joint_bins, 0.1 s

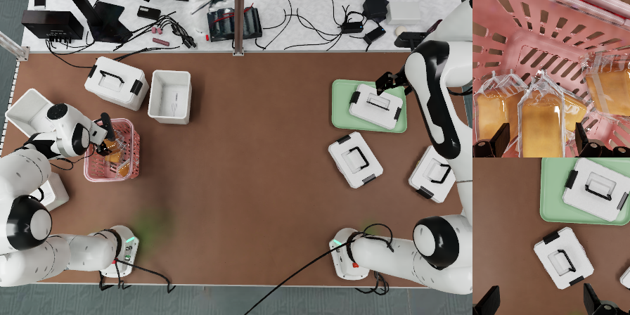R joints -6 0 7 -89 -1 85 2, 528 -516 477, -7 -1 -100, 0 -100 1, 89. L joints -5 2 11 -145 -1 142 77, 430 586 111, -9 -3 -100, -92 -37 10, 73. Camera 142 -3 1302, 19 0 -98, 1 -100 0

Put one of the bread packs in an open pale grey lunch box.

128 128 128 128 128 128 128 255 128 129 128 128 128 128 129 200
